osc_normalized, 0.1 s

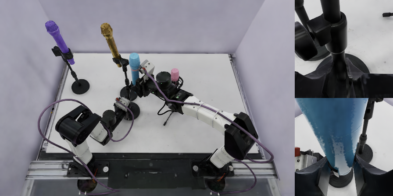R 332 70 255, 56 80 -23, 80 -59 -9, 38. L 327 110 68, 85 -51 -13, -51 -86 -1, 15. Camera -162 14 960, 51 0 -86, 0 -100 0

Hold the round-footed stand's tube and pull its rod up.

[0.000, -0.001, 0.005, -0.006, 0.007, 0.003, 1.00, 0.000, 0.000, 0.000, 0.005, 0.000, 0.004, 1.00]
